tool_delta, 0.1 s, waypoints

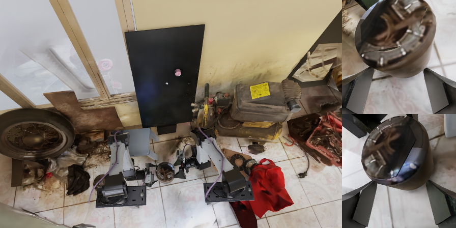R 40 1338 299, -93 33 -13, 2 40 92, 86. L -81 1353 283, 93 33 14, 4 30 -95, 86. Camera 1413, 1 89 46, 100 -1 0

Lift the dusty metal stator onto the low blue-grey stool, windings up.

R482496501497497503501 L499504499499498499501
